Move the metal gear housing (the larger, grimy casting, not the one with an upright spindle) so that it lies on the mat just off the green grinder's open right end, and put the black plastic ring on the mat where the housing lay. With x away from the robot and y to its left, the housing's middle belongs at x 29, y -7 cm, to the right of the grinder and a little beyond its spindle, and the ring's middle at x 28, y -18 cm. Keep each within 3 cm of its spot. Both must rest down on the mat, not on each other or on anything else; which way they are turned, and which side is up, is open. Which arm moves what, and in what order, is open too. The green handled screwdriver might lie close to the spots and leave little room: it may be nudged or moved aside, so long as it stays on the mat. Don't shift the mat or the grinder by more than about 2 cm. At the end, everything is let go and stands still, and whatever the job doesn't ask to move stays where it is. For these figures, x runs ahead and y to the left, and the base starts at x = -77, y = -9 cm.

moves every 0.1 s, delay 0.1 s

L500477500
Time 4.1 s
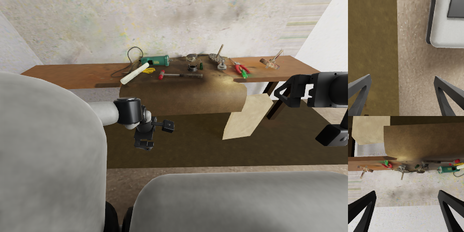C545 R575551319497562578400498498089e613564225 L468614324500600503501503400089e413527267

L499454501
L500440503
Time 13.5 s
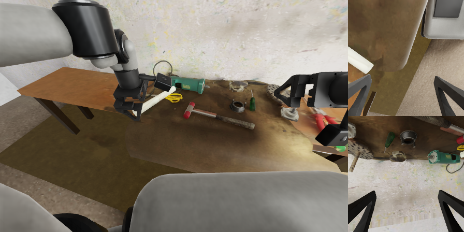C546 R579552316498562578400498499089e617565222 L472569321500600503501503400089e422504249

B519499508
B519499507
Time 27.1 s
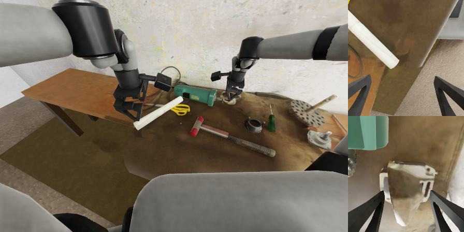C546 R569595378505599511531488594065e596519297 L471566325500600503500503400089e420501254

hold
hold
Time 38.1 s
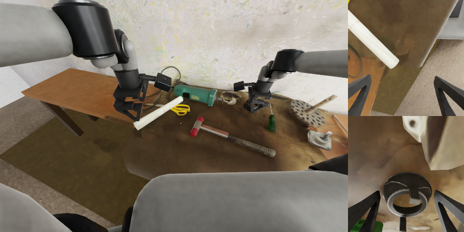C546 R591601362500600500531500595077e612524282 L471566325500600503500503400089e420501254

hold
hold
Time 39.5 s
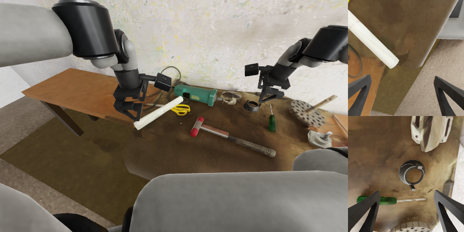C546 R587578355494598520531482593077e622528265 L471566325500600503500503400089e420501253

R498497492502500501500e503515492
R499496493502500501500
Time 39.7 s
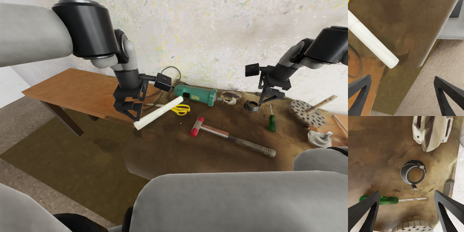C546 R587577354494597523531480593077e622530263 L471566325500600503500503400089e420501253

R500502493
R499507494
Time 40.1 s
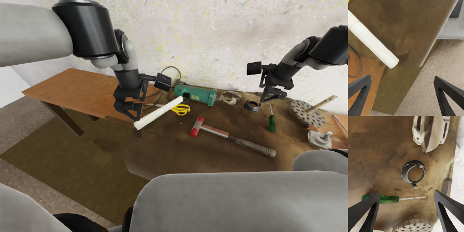C546 R586575353493597524531479593077e623533262 L471566325500600503500503400089e420501253

R501504498
R501504498
R501504498
R501503498
R500502498
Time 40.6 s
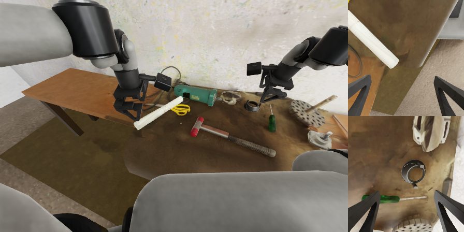C546 R586576353493597524531479593077e623533262 L471566325500600503500503400089e420501253

hold
hold
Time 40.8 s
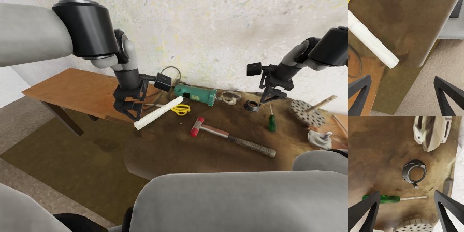C546 R586576352494597524531479593077e623533262 L471566325500600503500503400089e420501253

hold
hold
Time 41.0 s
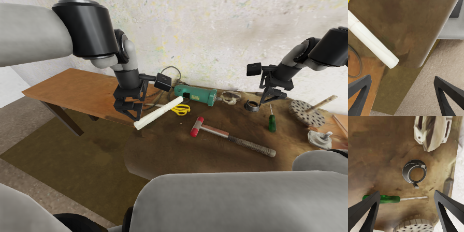C546 R586576352493597524531479593077e623533262 L471566325500600503500503400089e420501253

hold
hold
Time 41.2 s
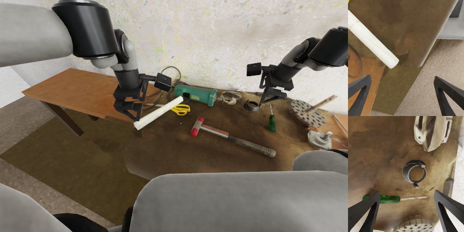C546 R586576352493597524531479593077e623533262 L471566325500600503500503400089e420501253

hold
hold
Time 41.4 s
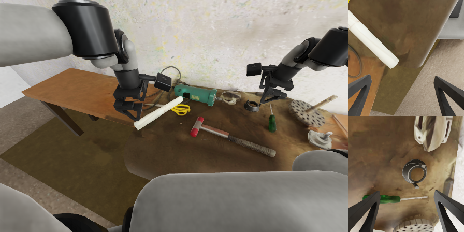C546 R586576352493597524531479593077e623533262 L471566325500600503500503400089e420501253

hold
hold
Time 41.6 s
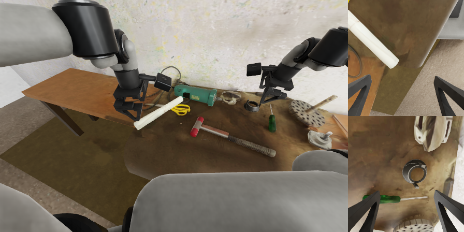C546 R586576352493597524531479593077e623533262 L471566325500600503500503400089e420501253

hold
hold
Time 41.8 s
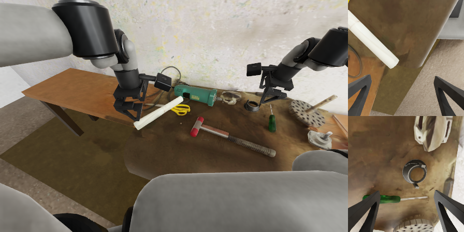C546 R586576352493597524531479593077e623533262 L471566325500600503500503400089e420501253

done
